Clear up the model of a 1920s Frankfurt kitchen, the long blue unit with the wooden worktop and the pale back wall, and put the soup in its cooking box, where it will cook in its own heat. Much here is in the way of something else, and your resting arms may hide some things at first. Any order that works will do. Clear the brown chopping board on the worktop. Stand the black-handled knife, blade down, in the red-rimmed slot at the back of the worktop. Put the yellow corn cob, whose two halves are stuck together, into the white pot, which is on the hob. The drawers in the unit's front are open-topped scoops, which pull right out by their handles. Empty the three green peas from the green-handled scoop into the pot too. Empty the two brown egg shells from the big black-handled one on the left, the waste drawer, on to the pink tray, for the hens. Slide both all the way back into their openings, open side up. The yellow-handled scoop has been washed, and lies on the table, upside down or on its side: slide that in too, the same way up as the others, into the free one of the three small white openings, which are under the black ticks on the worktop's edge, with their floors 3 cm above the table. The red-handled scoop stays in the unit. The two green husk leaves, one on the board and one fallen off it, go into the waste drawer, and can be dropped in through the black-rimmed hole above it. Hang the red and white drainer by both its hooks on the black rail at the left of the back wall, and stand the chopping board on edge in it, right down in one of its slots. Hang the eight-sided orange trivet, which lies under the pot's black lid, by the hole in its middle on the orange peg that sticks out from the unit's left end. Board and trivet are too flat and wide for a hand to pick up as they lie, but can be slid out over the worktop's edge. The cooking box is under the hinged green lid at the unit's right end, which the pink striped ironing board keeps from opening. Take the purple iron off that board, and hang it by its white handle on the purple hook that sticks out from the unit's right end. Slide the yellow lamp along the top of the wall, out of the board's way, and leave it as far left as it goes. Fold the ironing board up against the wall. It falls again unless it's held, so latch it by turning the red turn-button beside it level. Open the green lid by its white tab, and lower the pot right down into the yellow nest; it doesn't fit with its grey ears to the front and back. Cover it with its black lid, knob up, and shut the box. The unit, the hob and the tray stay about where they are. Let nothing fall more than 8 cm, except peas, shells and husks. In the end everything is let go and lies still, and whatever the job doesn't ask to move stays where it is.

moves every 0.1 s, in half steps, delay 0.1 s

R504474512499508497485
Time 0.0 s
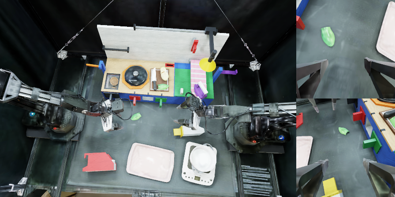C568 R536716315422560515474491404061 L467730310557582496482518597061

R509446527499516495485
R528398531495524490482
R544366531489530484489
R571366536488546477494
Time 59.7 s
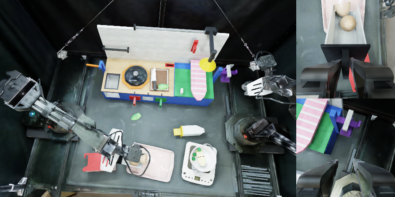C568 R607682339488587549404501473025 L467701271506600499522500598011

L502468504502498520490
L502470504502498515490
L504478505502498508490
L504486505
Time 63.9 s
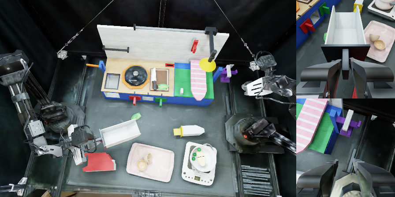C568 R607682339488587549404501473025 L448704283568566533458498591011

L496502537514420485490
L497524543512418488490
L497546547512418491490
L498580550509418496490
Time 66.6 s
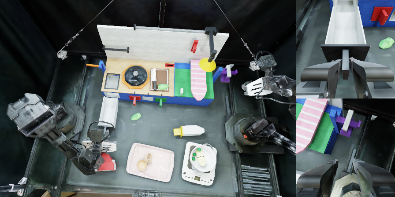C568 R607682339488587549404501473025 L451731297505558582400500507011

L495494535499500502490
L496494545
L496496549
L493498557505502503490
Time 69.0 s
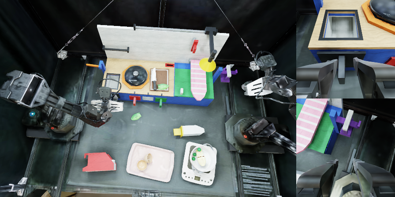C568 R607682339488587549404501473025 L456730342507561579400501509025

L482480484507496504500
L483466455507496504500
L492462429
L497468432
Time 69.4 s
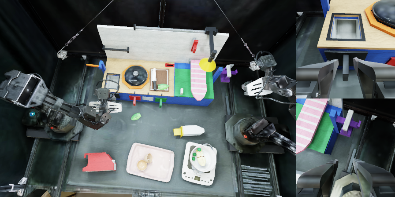C568 R607682339488587549404501473025 L454727340504559581400500505025

L495476450502504501500
L493488477
L494494491
L494500499
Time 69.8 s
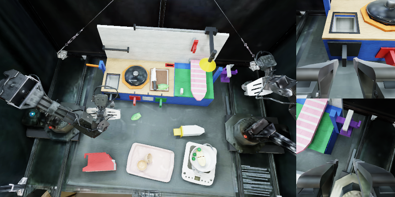C568 R607682339488587549404501473025 L454722331505559580400501506025

hold
hold
hold
hold
hold
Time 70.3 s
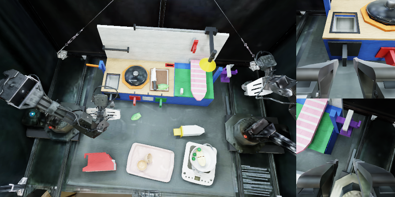C568 R607682339488587549404501473025 L454722330505559580400501506025

hold
L496502502
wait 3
L509502489494510506505
L523500477487518506505
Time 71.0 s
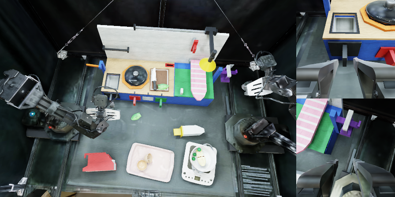C568 R607682339488587549404501473025 L453722330506559581400499508026

L554516465471540513514
L582528461457556516512
L596538462449562518517
L599536469447562517512
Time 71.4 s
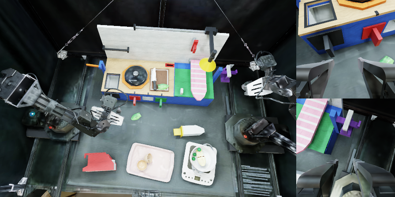C568 R607682339488587549404501473025 L461726324518573566408489537042

L593532470451558515506
L589528472454552514500
L579536478460542511500
L572542485464532509500
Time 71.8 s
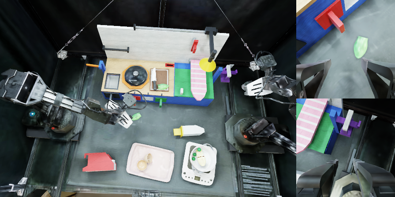C568 R607682339488587549404501473025 L473732320524591534431491572051

L553540494477514503500
L535534505488500497500
L523516505494496494500
L518502504497498493500
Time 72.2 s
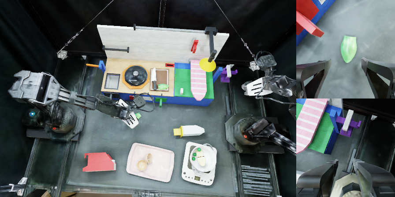C568 R607682339488587549404501473025 L479739319522595520440497580051

L516496505497498493500
L513494506499496495500
L513494506499496495500
L511494505
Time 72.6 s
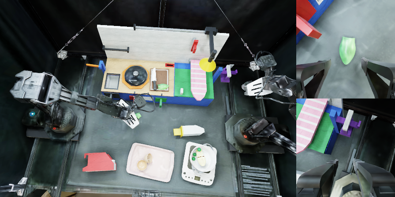C568 R607682339488587549404501473025 L479740319523595520441497580051

L511492505
L511494505498496496500
L511492505498496496500
L511492505498496496500
L513492506499498495500
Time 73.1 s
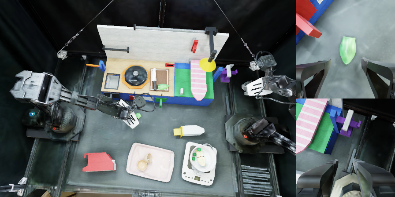C568 R607682339488587549404501473025 L479740319522595520440497580051

L514492504499498495500
L516492505499498495500
L513492506499496495500
L514492504499496495500
L514490504499496495500
L522494506498496492500
L528498508497496489500
L534504509497496489500
L535510512497494489500
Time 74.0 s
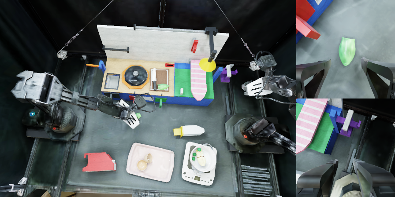C568 R607682339488587549404501473025 L480741319524595520440498580051

L531518514498494492500
L529522513498496492500
L527522514500496493500
L525518513497496493500
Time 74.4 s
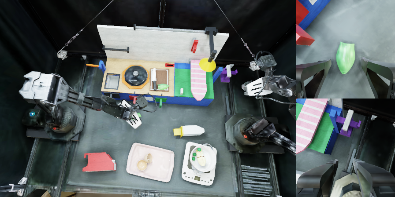C568 R607682339488587549404501473025 L483746320525595520440499580051

L522506511499496495500
L517502510499496495500
L512502507498496496460
L510502506498496496460
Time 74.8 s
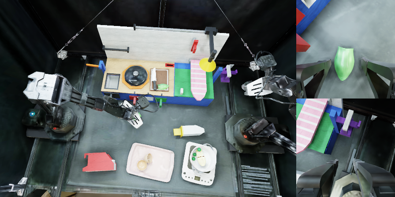C568 R607682339488587549404501473025 L485747321526594521440499580044

L508502502496496495462
L509502501496496495468
L508504498497496498468
L507502500497496498468
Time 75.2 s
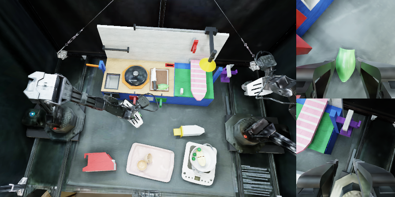C568 R607682339488587549404501473025 L485747321526594521440499580033

L507502500
L507502500
L507502500
L507502500
L507502500
L507502500
L507502500
L507502500
L507502500
L507502500
L507502500
L507502500
L507502500
L509480501
L509456501498498496490
L504412498499488495490
L503372490498478492490
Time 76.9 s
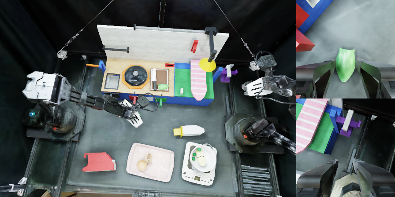C568 R607682339488587549404501473025 L483745321524595521439498579033

L480354490494462494490
L458350493489448498490
L440368534485438502490
L429386567481436505490
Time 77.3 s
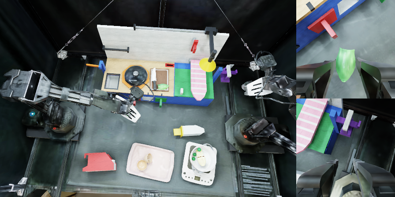C568 R607682339488587549404501473025 L477723320516596523422498563033

L422408598475434506490
L419420605474436505490
L432444616476446502490
L447466622478456498490
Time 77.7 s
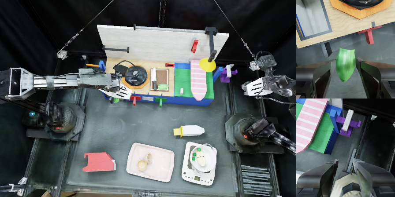C568 R607682339488587549404501473025 L463709335501599513405497531033

L456488623482464496490
L458504622484468495490
L473528587490478494490
L489544552494486494490
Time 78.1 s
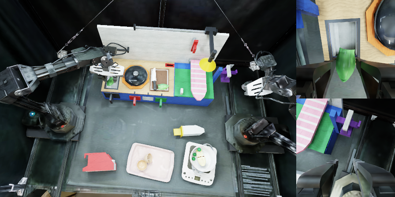C568 R607682339488587549404501473025 L454708355499600501401499511033

L503544523499494495490
L502540508
L502522508
L502508508
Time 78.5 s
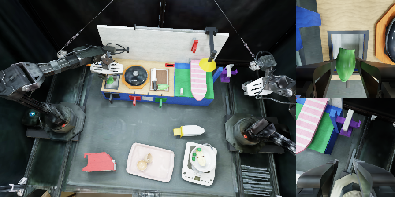C568 R607682339488587549404501473025 L453715358500600499400500508033

L502502508
L502500508
L502500508
L501500505
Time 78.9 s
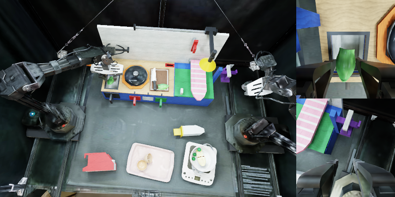C568 R607682339488587549404501473025 L453716359500600499400500508033

hold
hold
hold
L501498503500500500516
L501498503500500500516
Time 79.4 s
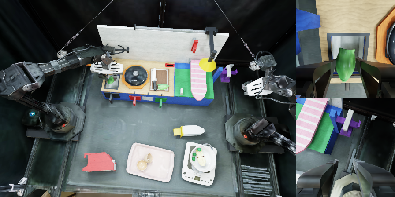C568 R607682339488587549404501473025 L454716359501600499400501507033

L502498501500500500513
hold
hold
L502496501
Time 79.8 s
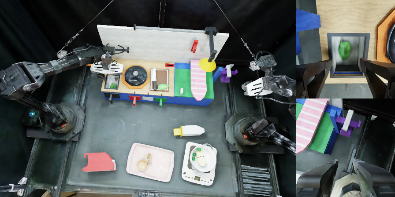C568 R607682339488587549404501473025 L453716359501600499400501507047

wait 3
L502476504
L504454505504500498500
L545446499507526492500
L586446494510552487500
